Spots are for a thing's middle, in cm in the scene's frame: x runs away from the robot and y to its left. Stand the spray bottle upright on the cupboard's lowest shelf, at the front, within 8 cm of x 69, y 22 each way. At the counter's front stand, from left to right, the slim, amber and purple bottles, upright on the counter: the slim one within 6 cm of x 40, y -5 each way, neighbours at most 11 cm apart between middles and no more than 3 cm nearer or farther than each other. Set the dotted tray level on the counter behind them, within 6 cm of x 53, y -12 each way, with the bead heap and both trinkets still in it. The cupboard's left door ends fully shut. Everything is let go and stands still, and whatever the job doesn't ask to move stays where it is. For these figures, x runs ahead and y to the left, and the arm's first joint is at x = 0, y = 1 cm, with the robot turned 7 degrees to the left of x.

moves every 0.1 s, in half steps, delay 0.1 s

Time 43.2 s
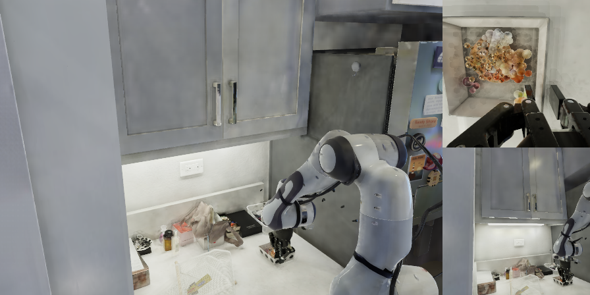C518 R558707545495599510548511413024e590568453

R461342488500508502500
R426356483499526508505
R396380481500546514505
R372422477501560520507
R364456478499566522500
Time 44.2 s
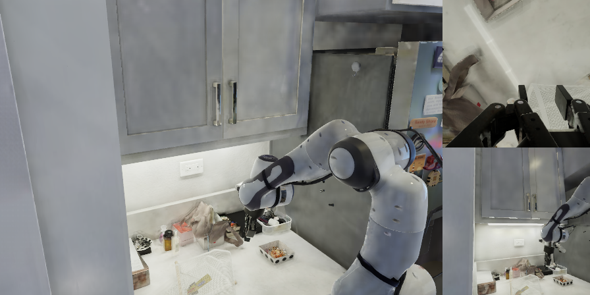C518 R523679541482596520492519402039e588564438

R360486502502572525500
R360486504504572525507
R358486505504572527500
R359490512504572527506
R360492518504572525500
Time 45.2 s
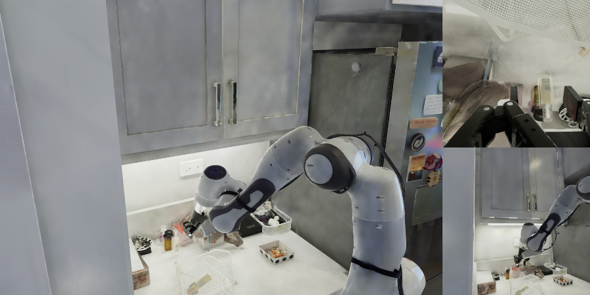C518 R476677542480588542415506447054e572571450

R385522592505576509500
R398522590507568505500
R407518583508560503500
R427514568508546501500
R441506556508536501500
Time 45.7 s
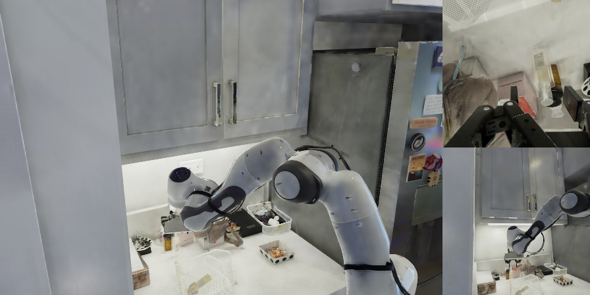C518 R460681553493588547401500485054e556583458

R462500539508524499500
R476494527506516499500
R486492516507512497500
R493490509505510497500
R495490505505508495500
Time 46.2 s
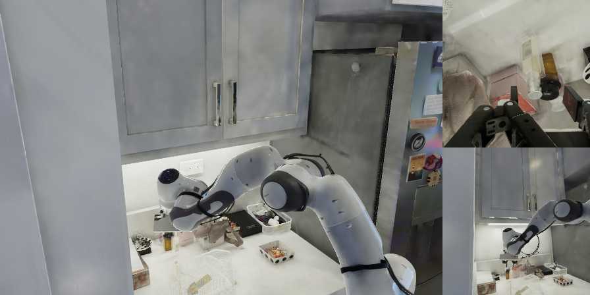C518 R454683558496587549400498495054e550591462

R495490503505508495500
R494492501505506497500
R494496501
hold
R503502505
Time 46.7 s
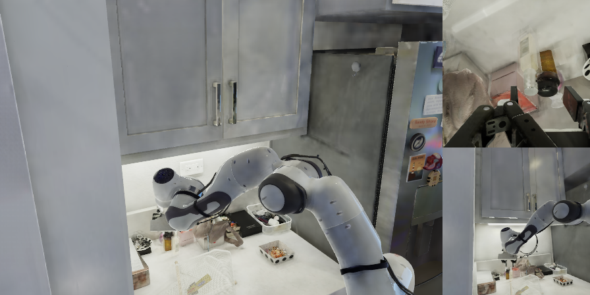C518 R453682558499587550400500498054e548591461

R505500505
R504500503
hold
hold
hold
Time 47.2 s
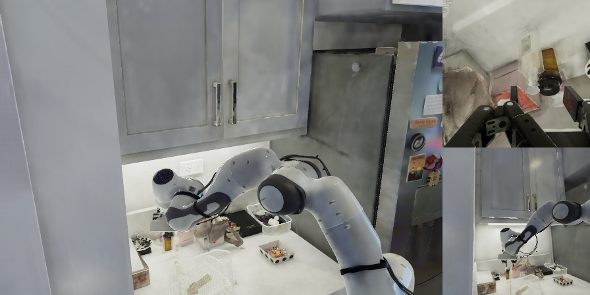C518 R454682559500586551400501498054e548592461

R500500498500490500500
R500500500500482500500
R500502500498470502500
R502504500498462502500
R508506497498458502500
R513504494498454502500
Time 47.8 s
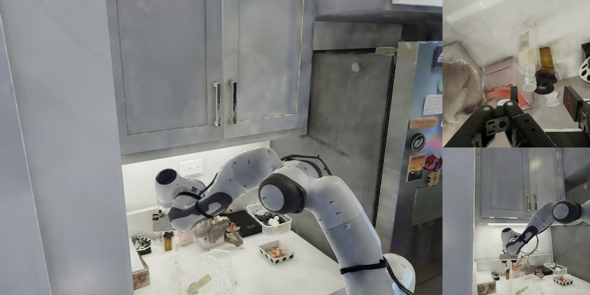C518 R452682561494586551401501487054e549592462

R514500488498454502500
R514496484496452501500
R515494482496452501500
R515494480496454501500
R515494480495454503500
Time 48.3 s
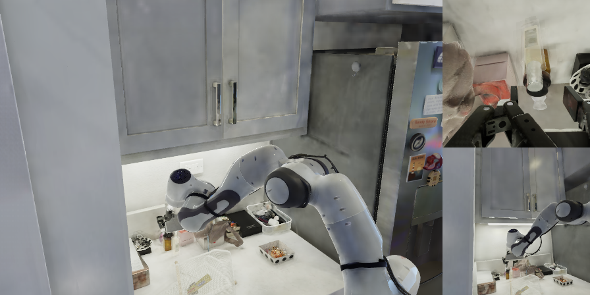C518 R453684563482586548408502462054e554591466

R513496480495454503500
R508518485497462504500
R503542490497472504500
R499556490497482504500
R494562489497488504500
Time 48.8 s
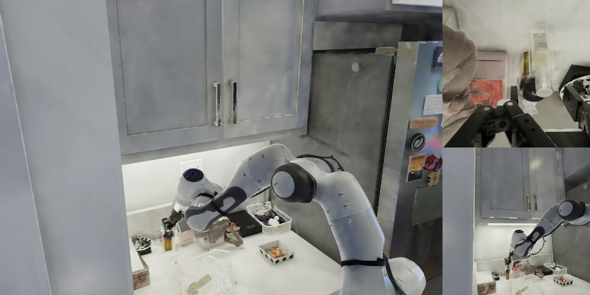C518 R454687563473586542418502443054e558591470

R494556489497492504500
R497544493499494504500
R498524498501494504500
R498510500501496504500
R498500500504496503500
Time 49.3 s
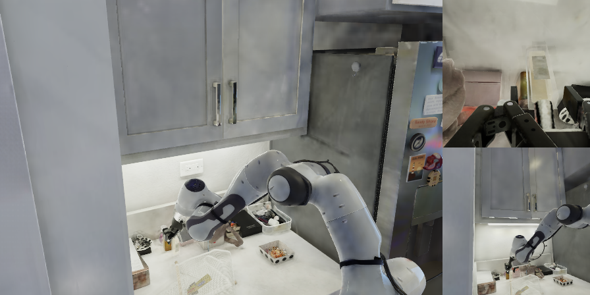C518 R454696562472587540419500441054e557594473

R498496498504496503500
R496496497504496503460
R496496497502496502460
R501498496502496502460
R503500496500496502460
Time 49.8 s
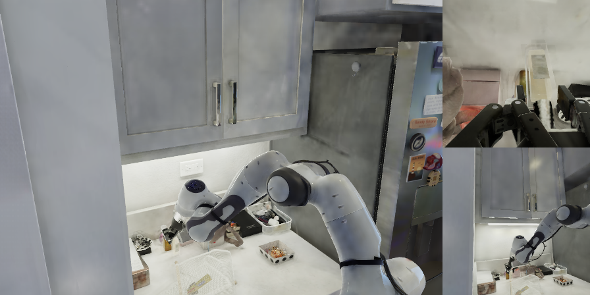C518 R453696562471587540420500441037e556595473

R505502497500498500468
R505502495498500500469
R507502495498500500470
R507502495498500500470
R507502495
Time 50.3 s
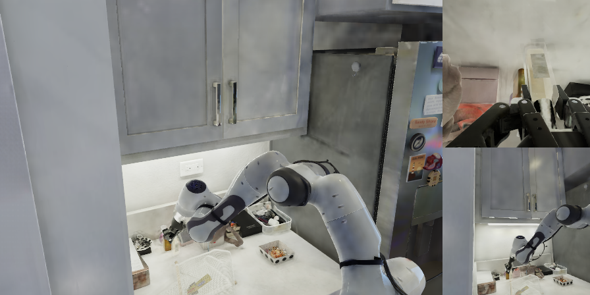C518 R453696562469586541420500439030e556595473

R507502495
R507502497
R505502497
R505502497
R502502498
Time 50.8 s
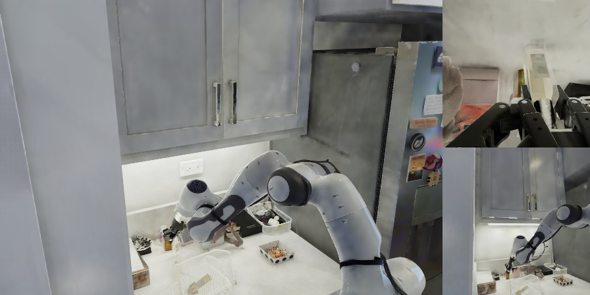C518 R453696562469586540420500439030e557594472

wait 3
R505482497
R507462493
R515430478500496498490
R519400464500492500490
R549374444502488500490
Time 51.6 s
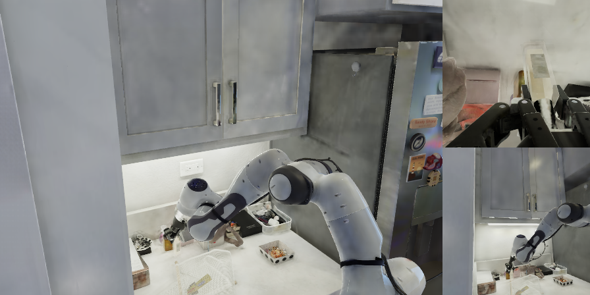C518 R454694560469587539421500439030e559591470

R579362431502486500490
R619372420502488500490
R648384415502492500490
R670414416502498498490
R680436417506504501490
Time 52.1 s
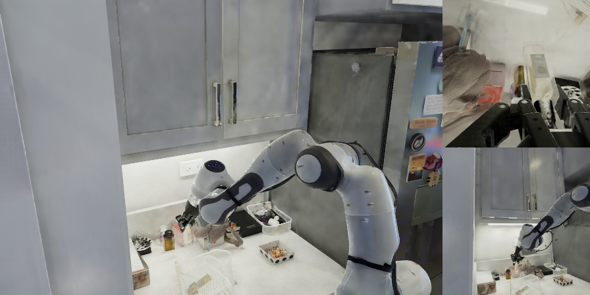C518 R469675549467588535426498433030e573575458

R683458424508510501490
R684472428510514503490
R682478434510516503490
R679478439512516502490
R678482445512518502490
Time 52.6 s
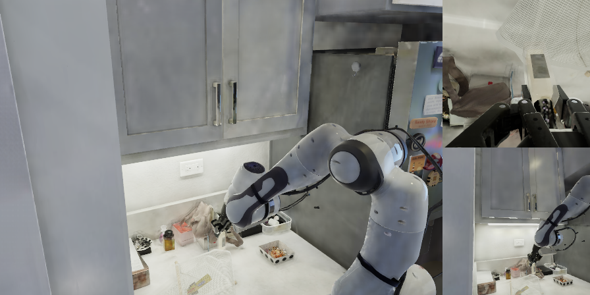C518 R504674534470589535421498439030e586563433

R671484448514520504490
R658502454514522504490
R649520461514522504490
R625532472512522504490
R606540483511520506490
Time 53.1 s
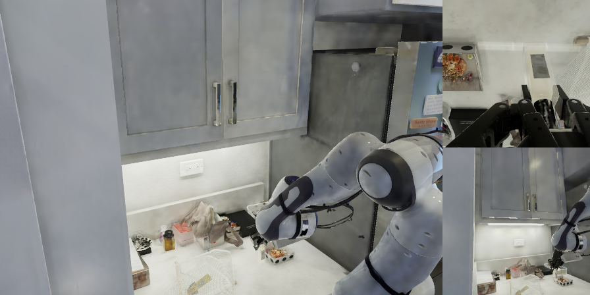C518 R539681523477589540413500451030e595561415

R563540499511514506490
R531540511509508505490
R501534520510504503490
R483532530510500503490
R476520537510500503490
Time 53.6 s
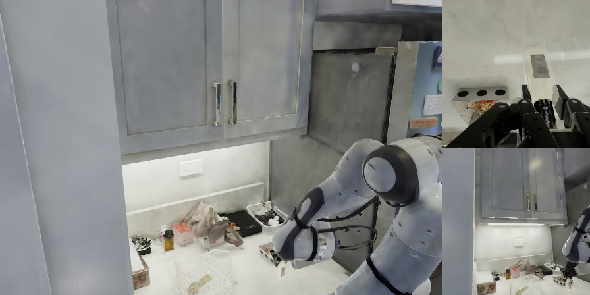C518 R554693517480588543409499459030e599561418

R474512539508498501490
R476502541510498501490
R474496543510498501490
R476496539508498501490
R478496537506500501490
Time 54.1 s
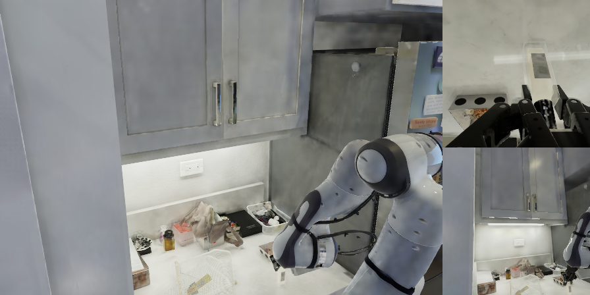C518 R554697518479587544409500458029e599561425

R479496535
R479496535
R479496535
R479496535
R481498534
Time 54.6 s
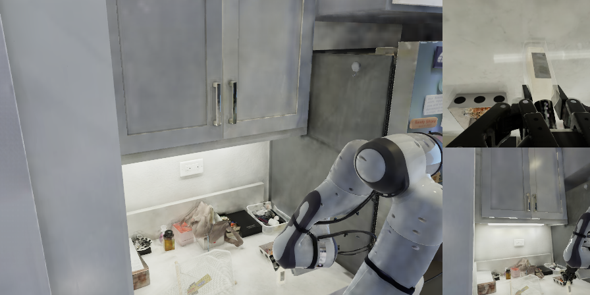C518 R554697518479587544409500458028e598561426

R482498530
R484498524
R488498516
R493498507
hold
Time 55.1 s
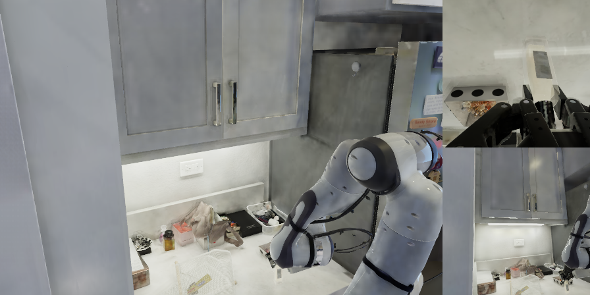C518 R551697522479586546409500458027e596562430

R501498496
R501498494
R503498494
R503496492505500505490
R506496489509500507490
R508496487513500510490
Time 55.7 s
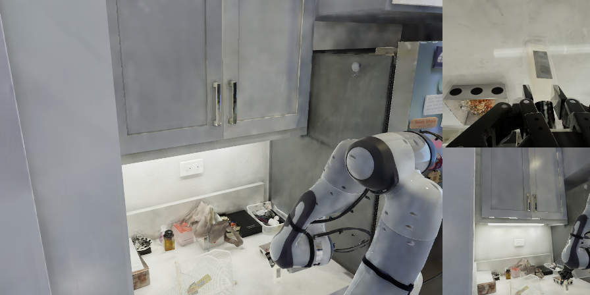C518 R551696523479586547409500458027e595562431

R509496483515500510490
R506496485511500508490
R504496488505500505490
R503496492
R501496492
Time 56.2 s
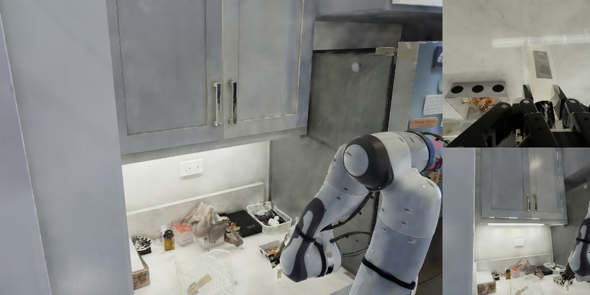C518 R552696522475582552409499458027e596562434

R501496492
R501496492
R501496492
R501496492
R501496494
R501496494
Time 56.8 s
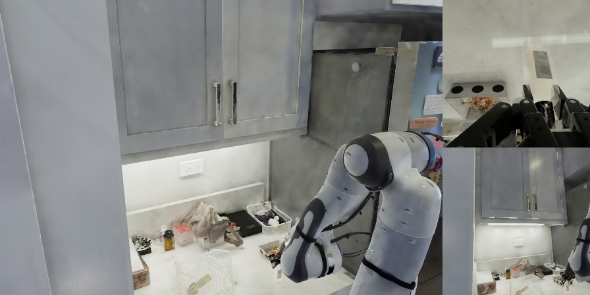C518 R552696521475581552409499458027e596562434

R501496496
R500496498
hold
R500496502
R499496504
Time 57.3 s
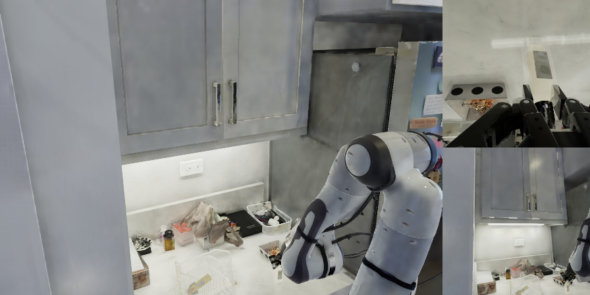C518 R552696520475581552409498458027e597562433

R499496506
R499498504
R499498504
R499500504
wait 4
R499500504
R501500504
hold
hold
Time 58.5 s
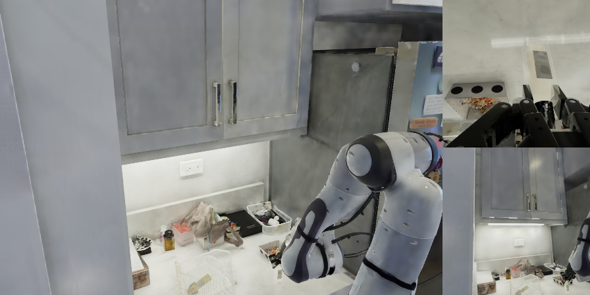C518 R552696521474581552409498458027e597562433

hold
hold
hold
R500500500500500500527
R500500500500500500527
R500498500500500500527
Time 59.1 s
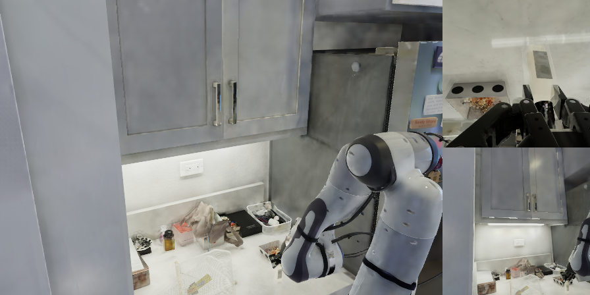C518 R552696521474581552409498458031e597562433

R500498500500500500519
R500478500499498496510
R500458500495494493500
R498416502491494493500
R495378503491496495500
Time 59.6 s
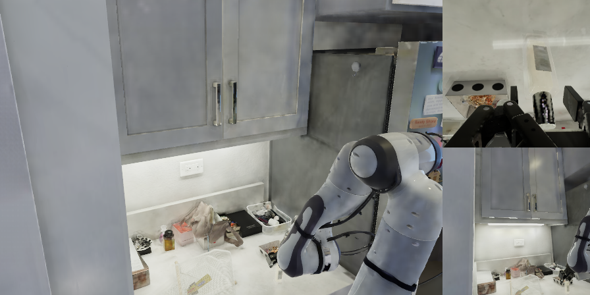C518 R551694521476583550410500457054e598562429

R461370521491490495500e501506342
R426376534493484493500e479506396
R386420546495476493505
R357468554495472495505
R339508561495470495506
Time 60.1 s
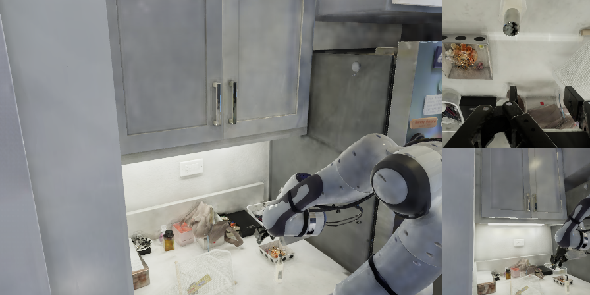C518 R538672526473586544415500448057e599562410

R328532570493470495500
R319540577493468495500
R312540580490468497500
R312538582490472499505
R312538584490476501505
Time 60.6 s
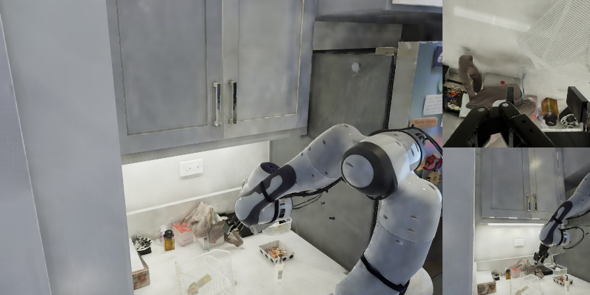C518 R508671536468587537428503430062e588563430

R311542588492482503505
R307546587492488503500
R309556589492500503500
R310564594490510501500
R321576603492526501500
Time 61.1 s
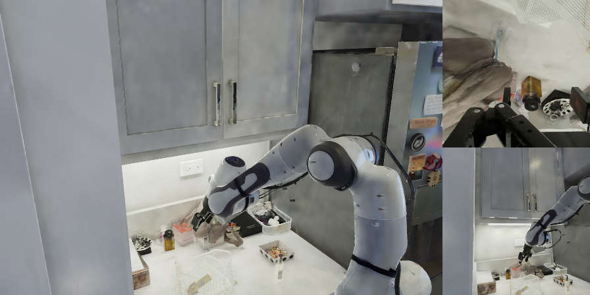C518 R479673550465588532436503423067e575572453

R329586608492538501500
R348586601494542501500
R363584591496540501500
R391572571496532501500
R413560556498526502500
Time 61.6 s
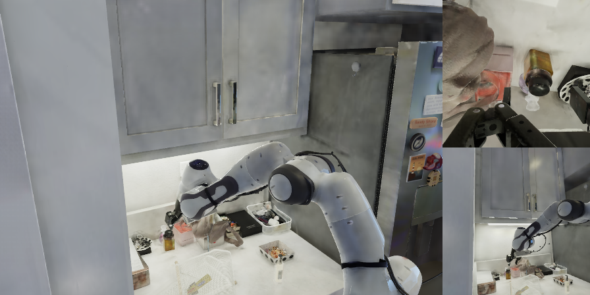C518 R455683567473589536422501438067e556590467

R438544535498518502500
R457534518498512502500
R471530506498508502500
R478528497
R481530491
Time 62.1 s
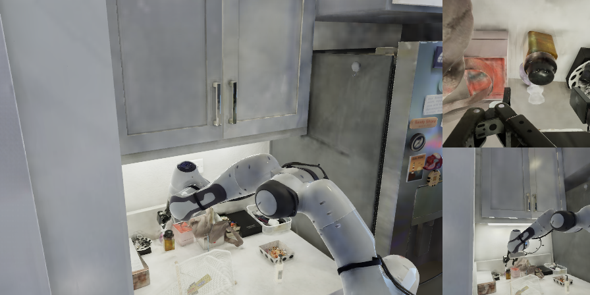C518 R448686574475589538417501444067e548601471

R483528489
R487520492
R494510497
hold
R504496503
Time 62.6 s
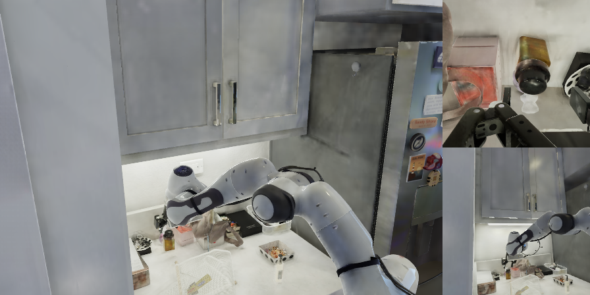C518 R446690573476589537416500446067e546604471

R504496501
R502498498
R503498496
R503498496
R503498496
R503498496
R503498496
R503498496
R503498496
R503498496
R503498496
R503498496
R503500496
R503500496
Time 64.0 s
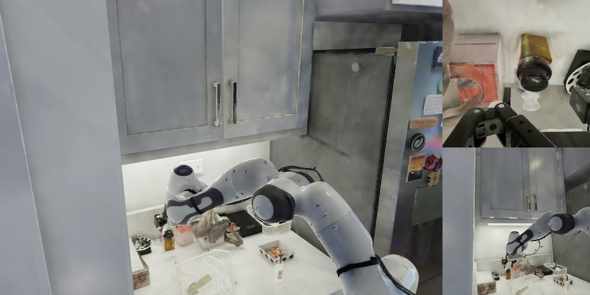C518 R446689573476589538416500446067e546604471

R503502496
R503502496
R502502498
hold
hold
hold
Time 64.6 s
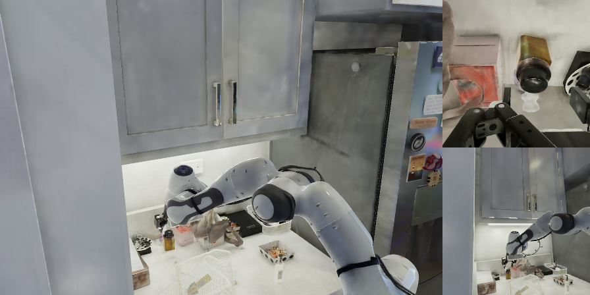C518 R446689573476589538416500446067e547604471

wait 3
R495518509
R487534518
R487550520
R482562524
R480560523
R476554525
R474536525505498505500
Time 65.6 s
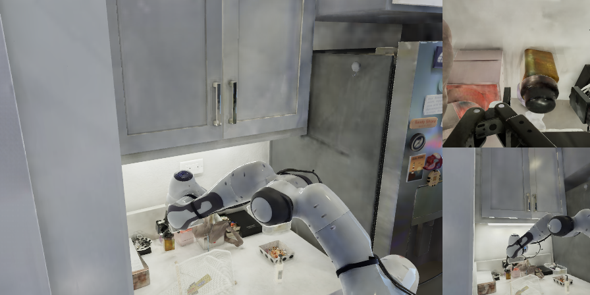C518 R447697573478591536416500446067e546607473

R474520525505498505500
R476510525505498505500
R476504523505498505500
R479504521505498505460
R479506521505498505460
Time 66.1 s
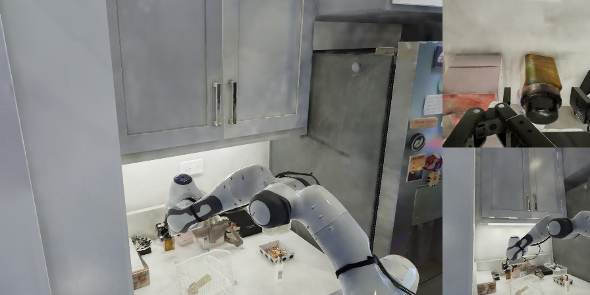C518 R447700573478591536416500446066e545609474

R481506519505498505460
R484504516505500505460
R488500510504500503460
R495500505502500500460
R500500502500500500460
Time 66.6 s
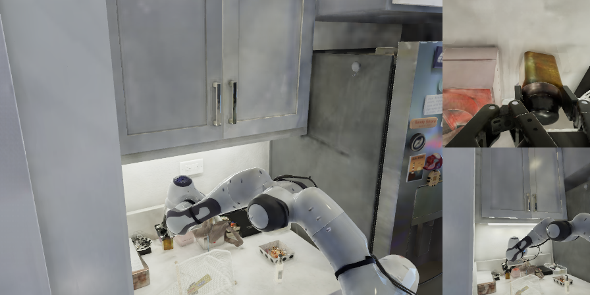C518 R444701576475589537416500445046e544612474

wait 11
R503500496
R503500496
R503500496
R503500496
R503500496
R503500496
R503500496
R503500496
R503500496
R505480493
R508462487
R522444461500496498490
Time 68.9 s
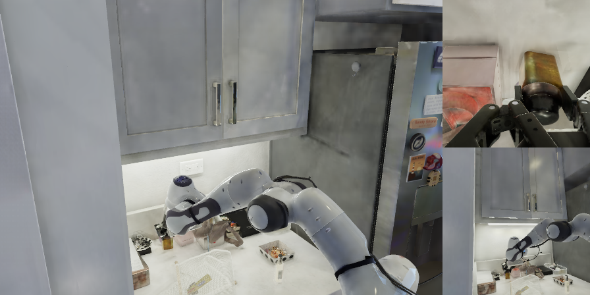C518 R444701576475589537416500445046e544611474

R534428436500492500490
R555414401500488500490
R573406375502484502490
R599396365502480502490
R619388364502480502490
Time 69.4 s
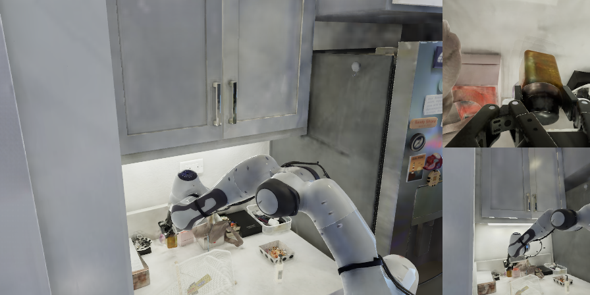C518 R451691565475590536419501441046e551596468

R645390380501484504490
R660394398501488504490
R679418425503498505490
R686438446503506505490
R685462464505514505490
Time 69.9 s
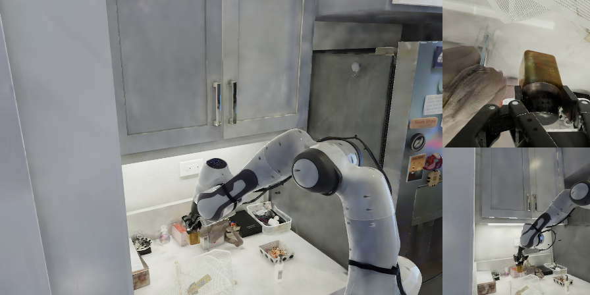C518 R478676549474591533423501437046e570573452

R681476476505520505490
R678482488507522505490
R673482493507524507490
R672480499509524507490
R669478503509526505490
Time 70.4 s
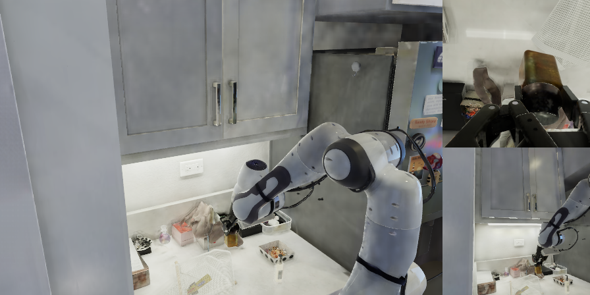C518 R515677545479591535414500449046e586564439

R669476505509526505490
R669476507510526503490
R664486496512524504490
R662498487512524504490
R643520464512520502490
